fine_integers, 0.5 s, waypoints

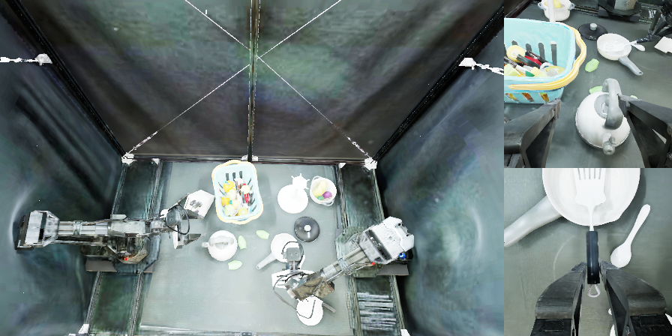R -92 -159 76, 37 1 -93, 6 -100 1, 12. L 59 175 175, 17 -91 -38, -97 -22 10, 59. Camera -223 11 1244, 45 -2 -90, 1 -100 2
-9157,-15894,7627,-30829,-1012,-5890,1243,5851,17504,17544,17011,-12615,10433,5920

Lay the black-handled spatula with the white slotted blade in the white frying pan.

-9053,-15922,7420,-30828,-945,-5930,3006,5851,17502,17547,17002,-12610,10440,5920
